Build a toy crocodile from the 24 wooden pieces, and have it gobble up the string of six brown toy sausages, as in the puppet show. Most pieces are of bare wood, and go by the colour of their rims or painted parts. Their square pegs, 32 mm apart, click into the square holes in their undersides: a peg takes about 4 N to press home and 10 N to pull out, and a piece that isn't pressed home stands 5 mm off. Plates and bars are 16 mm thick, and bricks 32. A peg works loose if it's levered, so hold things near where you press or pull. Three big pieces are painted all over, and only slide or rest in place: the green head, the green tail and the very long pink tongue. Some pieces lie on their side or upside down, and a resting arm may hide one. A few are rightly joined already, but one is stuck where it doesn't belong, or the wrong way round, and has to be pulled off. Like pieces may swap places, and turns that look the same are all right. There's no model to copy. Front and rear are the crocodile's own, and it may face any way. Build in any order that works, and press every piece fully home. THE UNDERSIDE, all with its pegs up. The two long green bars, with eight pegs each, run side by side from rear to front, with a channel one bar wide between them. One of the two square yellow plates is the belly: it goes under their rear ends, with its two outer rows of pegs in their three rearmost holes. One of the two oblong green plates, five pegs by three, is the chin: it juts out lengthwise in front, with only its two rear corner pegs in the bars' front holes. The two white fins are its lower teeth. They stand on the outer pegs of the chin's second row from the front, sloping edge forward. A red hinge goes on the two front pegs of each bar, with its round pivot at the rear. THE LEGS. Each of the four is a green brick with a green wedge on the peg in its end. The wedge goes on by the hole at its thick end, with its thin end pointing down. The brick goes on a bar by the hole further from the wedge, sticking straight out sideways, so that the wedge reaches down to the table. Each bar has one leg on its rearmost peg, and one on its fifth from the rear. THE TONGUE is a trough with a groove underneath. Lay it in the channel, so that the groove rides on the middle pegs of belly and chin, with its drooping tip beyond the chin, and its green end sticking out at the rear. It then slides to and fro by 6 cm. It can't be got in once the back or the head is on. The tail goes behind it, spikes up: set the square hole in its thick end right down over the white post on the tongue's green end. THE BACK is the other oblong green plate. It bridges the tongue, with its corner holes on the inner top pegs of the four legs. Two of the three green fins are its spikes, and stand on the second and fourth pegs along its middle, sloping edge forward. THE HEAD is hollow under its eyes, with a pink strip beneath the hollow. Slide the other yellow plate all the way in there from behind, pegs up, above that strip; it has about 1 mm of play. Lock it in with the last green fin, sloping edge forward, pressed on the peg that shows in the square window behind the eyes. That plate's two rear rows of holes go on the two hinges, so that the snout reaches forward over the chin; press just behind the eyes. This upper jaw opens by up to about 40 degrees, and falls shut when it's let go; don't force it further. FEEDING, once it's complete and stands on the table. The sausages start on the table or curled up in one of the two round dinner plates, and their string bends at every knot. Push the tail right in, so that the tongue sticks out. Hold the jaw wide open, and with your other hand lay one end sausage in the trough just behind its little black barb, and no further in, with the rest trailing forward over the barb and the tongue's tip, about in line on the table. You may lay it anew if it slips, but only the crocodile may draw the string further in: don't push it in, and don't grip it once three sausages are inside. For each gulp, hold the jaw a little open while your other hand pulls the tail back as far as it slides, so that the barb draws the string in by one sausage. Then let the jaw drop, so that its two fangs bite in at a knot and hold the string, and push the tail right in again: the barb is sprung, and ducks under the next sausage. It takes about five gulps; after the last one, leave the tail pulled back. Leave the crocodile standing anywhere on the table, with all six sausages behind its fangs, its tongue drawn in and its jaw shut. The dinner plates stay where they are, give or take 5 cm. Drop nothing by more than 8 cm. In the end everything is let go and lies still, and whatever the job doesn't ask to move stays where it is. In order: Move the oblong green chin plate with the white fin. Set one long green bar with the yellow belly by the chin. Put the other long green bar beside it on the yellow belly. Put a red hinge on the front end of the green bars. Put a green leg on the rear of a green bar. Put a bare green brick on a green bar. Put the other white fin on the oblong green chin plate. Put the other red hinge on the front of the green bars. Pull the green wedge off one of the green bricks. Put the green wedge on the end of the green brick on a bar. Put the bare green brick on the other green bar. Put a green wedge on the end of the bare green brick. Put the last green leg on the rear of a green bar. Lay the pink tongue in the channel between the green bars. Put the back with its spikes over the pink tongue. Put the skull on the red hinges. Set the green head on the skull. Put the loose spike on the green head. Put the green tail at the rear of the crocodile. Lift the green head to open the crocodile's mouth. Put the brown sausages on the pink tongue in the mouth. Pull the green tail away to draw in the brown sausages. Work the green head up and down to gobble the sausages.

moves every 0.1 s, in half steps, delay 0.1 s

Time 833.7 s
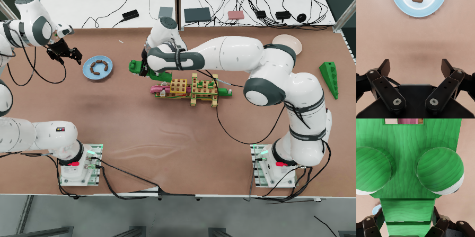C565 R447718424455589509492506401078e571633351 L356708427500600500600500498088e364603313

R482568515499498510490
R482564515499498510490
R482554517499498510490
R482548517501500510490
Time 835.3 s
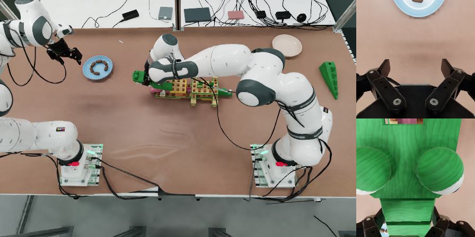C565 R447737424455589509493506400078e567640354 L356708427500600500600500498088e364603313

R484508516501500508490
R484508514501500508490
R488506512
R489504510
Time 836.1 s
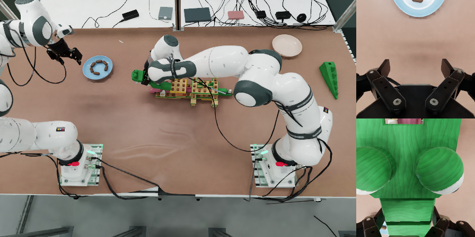C565 R444738427451587509492506400078e566642355 L356708427500600500600500498088e364603313

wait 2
R504500497
R504500497
R504500497
R504500497
R504500497
R504500497
R504500497
R504500497
R504500497
R504500497
R504514497
R504530497501500496490
R502534498
R500536500
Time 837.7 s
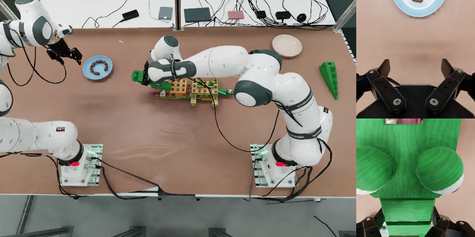C565 R445740426452587509493506400078e566643355 L356708427500600500600500498088e364603313

R496534503
R494530503
R493520505
R491510507
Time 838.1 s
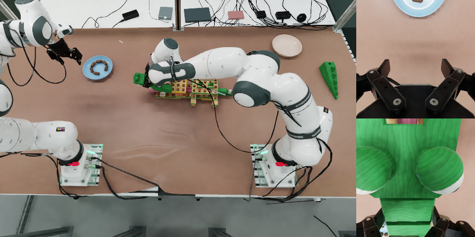C565 R446744425454588508493505400078e565644356 L356708427500600500600500498088e364603313

R490506512
R490502514
R490502518
R491504521
R491506520503500504490
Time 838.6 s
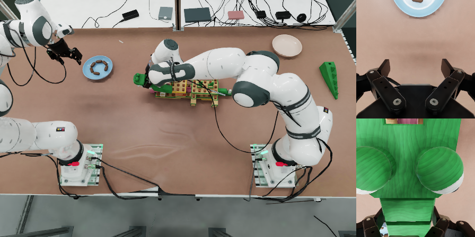C565 R446745426454588508493505400078e565644356 L356708427500600500600500498088e364603313

R488510518500500502490
R486512516496500503490
R486512512
R486514512494500503490
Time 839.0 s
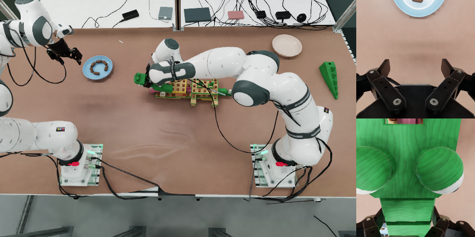C565 R446746427453588507493504400078e566645357 L356708427500600500600500498088e364603313

R486514512494500503490
R487516510494500501490
R487516510494500499490
R485516508495500497490
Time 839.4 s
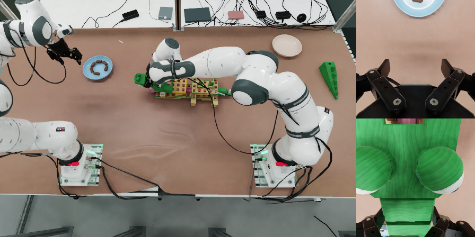C565 R446747427453588504493501400078e565647358 L356708427500600500600500498088e364603313

R485518508495500495490
R485518508495502495490
R487520510495502493490
R490524512496504488490
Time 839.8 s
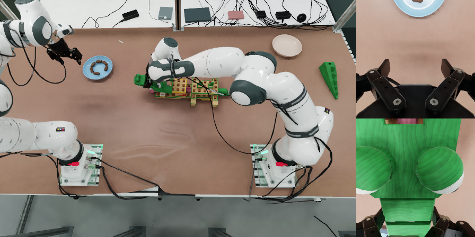C565 R446749426455589501495498400078e565649359 L356708427500600500600500498088e364603313

R492526513498504486490
R492528513502506484490
R494532513503504481490
R493532511505504481490
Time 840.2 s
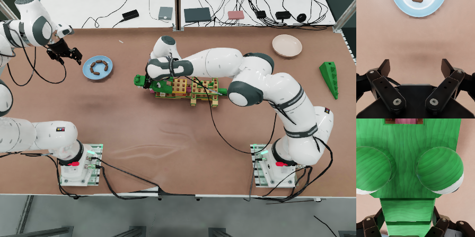C565 R446751426458591498495495400078e563652360 L356708427500600500600500498088e364603313

R493532511505504481490
R493534511507506481490
R494530513508506483490
R494526513508506485490
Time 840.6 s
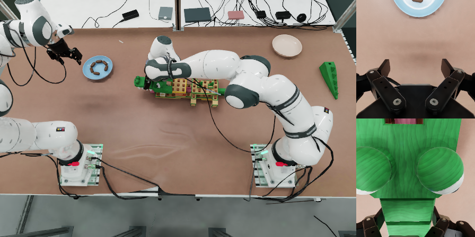C565 R445753426463593497495495400078e562655360 L356708427500600500600500498088e364603313

R493520511507504489490
R495516511507504491490
R498514512507504491490
R498512512507506491490
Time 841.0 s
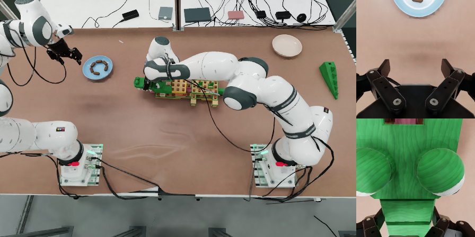C565 R445754426465594497495495400078e560658360 L356708427500600500600500498088e364603313

R497510510507506493490
R497506508505504495490
R499502506
R501498504
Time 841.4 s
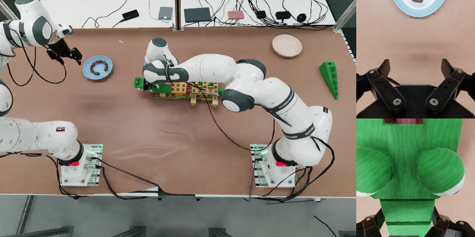C565 R444756427468595501493498400078e559660359 L356708427500600500600500498088e364603313

R503498504
R504498501
R504498501
R504498501
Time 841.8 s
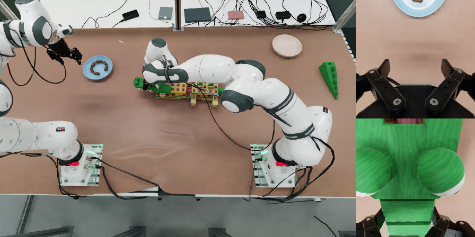C565 R444756428468595501492498400078e559660359 L356708427500600500600500498088e364603313

R504498501
R504498501
R504498501
R504498501
R504498501
R504498501
R504498501
R504498499
R504498499
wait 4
R501500496
R501500494
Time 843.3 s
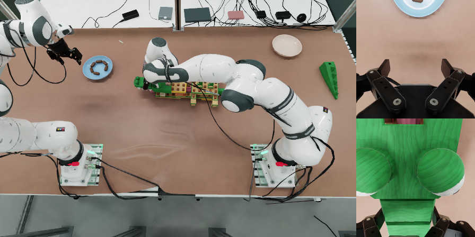C565 R445756428468595501492498400078e559660359 L356708427500600500600500498088e364603313

R501500494
R505500493
R509500493
R515500494
R518498495
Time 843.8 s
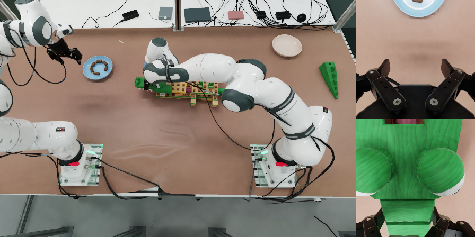C565 R446756427469595500493498400078e560658359 L356708427500600500600500498088e364603313

R518496495
R518494495
R516488496501502508490
R516484498501502510490
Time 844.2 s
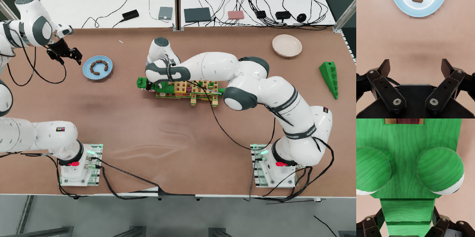C565 R449755427469595501494499400078e561655359 L356708427500600500600500498088e364603313

R522486497499502508490
R526488498499502508490
R526492498497502507490
R526496496497504507490
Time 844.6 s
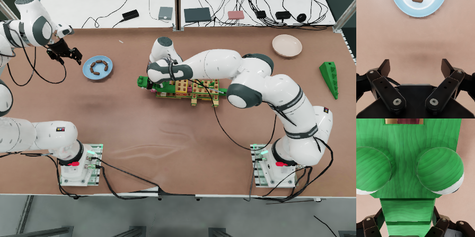C565 R451753427466594502494500400078e563650358 L356708427500600500600500498088e364603313

R526498496497504507490
R522498497497504508490
R514498496497504507490
R506500497497504507490
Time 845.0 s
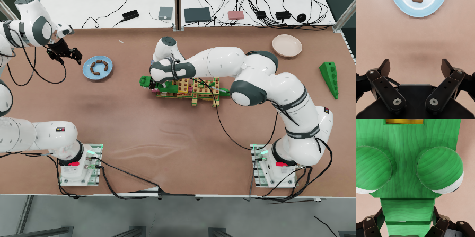C565 R454752427465594502495500400078e565647358 L356708427500600500600500498088e364603313

R502502498497504505490
R502504500497504505490
R502504500497504505490
R502504500497504505490
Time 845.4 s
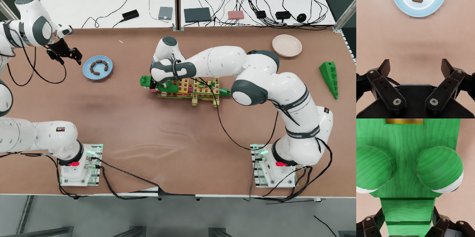C565 R455752427465594502495500400078e566646358 L356708427500600500600500498088e364603313

R502504500497504505490
R500504498497504505490
R494500499
R492498497
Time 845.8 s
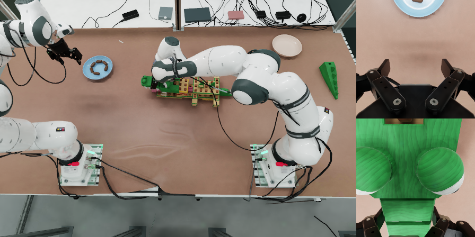C565 R456752427463593501493498400078e566645358 L356708427500600500600500498088e364603313

R492496497
R492496497
R492496497
R492496497
R492498497
R491498495
R492498497
R492498497
R493498497
R493498497
R494498499
R494498499
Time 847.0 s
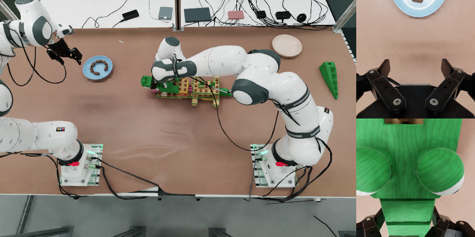C565 R455752427463593501493498400078e566645358 L356708427500600500600500498088e364603313

R496498501
R496498503
R499498504
R499500504
R499500504
R499500504
R508502503
R518504501502502498490
R530502500
R540500500502502500490
R552504499
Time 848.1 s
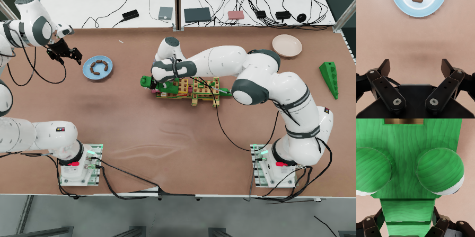C565 R455752426462592501492498400078e566645358 L356708427500600500600500498088e364603313

R562508495499500496490
R574514492499498494490
R578518491499496494490
R572516492499496494490
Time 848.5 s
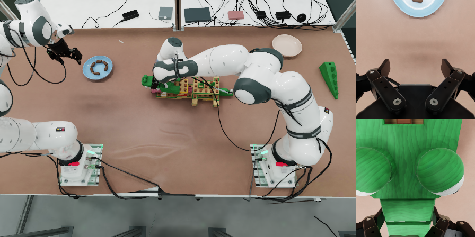C565 R458752426461592502491498400078e568642357 L356708427500600500600500498088e364603313

R566512493499496494490
R558508494
R554506494
R548506495
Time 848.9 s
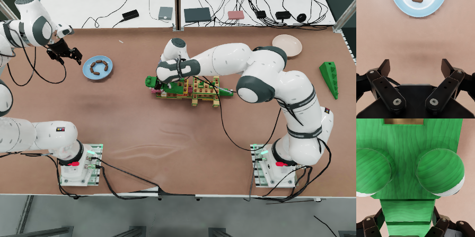C565 R463753426463593502491498400078e569640357 L356708427500600500600500498088e364603313

R550506495
R550506495
R550508495
R544506494
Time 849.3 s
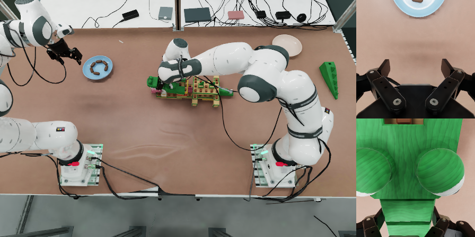C565 R465753426463593502491498400078e570639357 L356708427500600500600500498088e364603313

R538504495
R534504495
R532504495
R532504495
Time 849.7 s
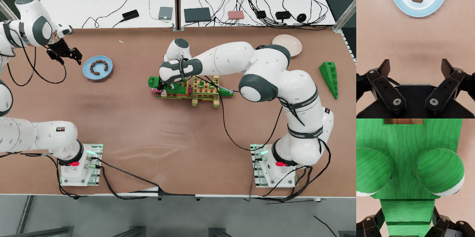C565 R466753426463593502491498400078e571638357 L356708427500600500600500498088e364603313

R530502496
R522500499
R512498500
R502498500
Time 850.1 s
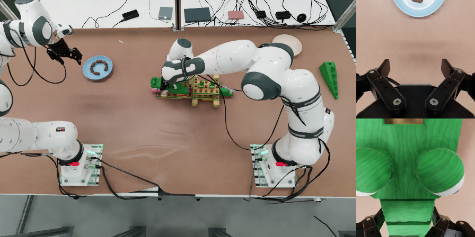C565 R470754425463593501493498400078e573636357 L356708427500600500600500498088e364603313

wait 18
R500506502499500496490
R502510502499500494490
R500516502498500488490
R498522502498500484490
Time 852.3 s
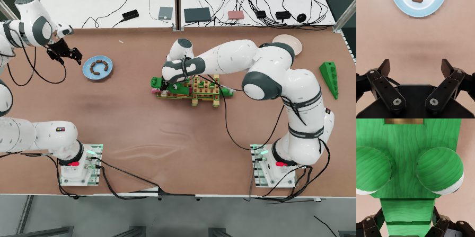C565 R470754425464593501493498400078e572636357 L356708427500600500600500498088e364603313

R499526504497502482490
R499524504500502486490
R499520504501502490490
R499516504499502494490
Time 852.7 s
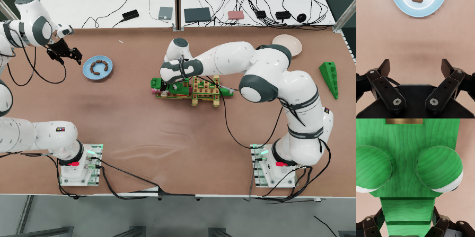C565 R470755425469595500494498400078e571638356 L356708427500600500600500498088e364603313

R501512504
R501512504
R501512504
R501510504
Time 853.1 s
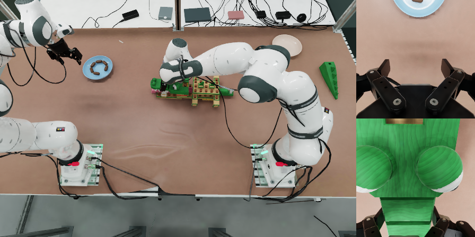C565 R470756425471596500494498400078e570638356 L356708427500600500600500498088e364603313

R501506504
R501504504
hold
hold
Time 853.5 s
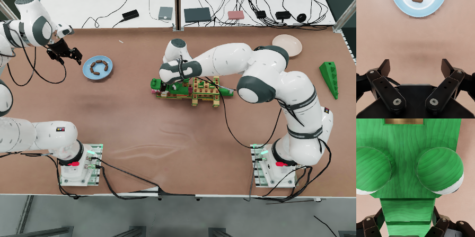C565 R470757425471596500493498400078e570639357 L356708427500600500600500498088e364603313

hold
hold
R500500502500500500514
R500500500500500500511
R504488499500500500511
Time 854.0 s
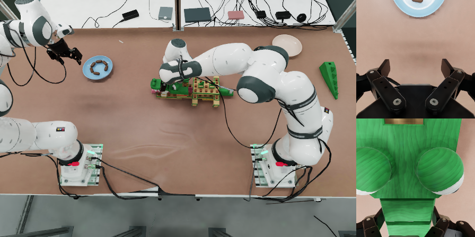C565 R470757425471596500493498400082e570639357 L356708427500600500600500498088e364603313

R508474499500500500506
R514452498
R519430493
R523394489
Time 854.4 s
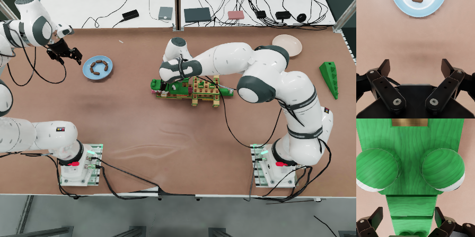C565 R470754427471596501492498400089e571637356 L356708427500600500600500498088e364603313

R524366484
R522392481
R521432479
R519474477
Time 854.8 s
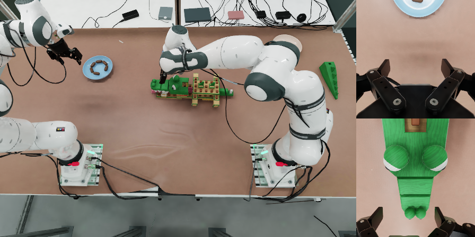C565 R471737428470595500492498400089e574632354 L356708427500600500600500498088e364603313

R517502477
R515510480
R512504482
R508498487
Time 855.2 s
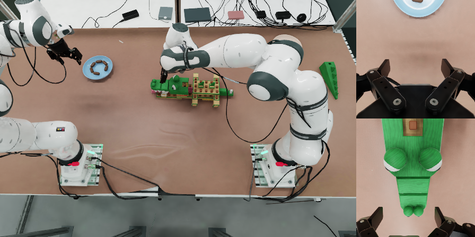C565 R472738426472596499493497400089e576630353 L356708427500600500600500498088e364603313

R505492491
R503490495
R502492500
R502496502
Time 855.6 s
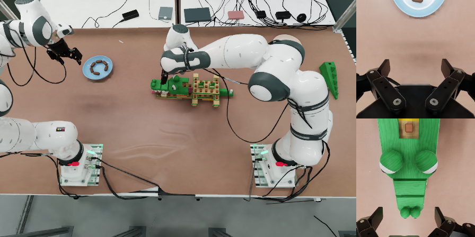C565 R473737425472596500493497400089e576629352 L356708427500600500600500498088e364603313

hold
R498502502
R496504503
R496502503
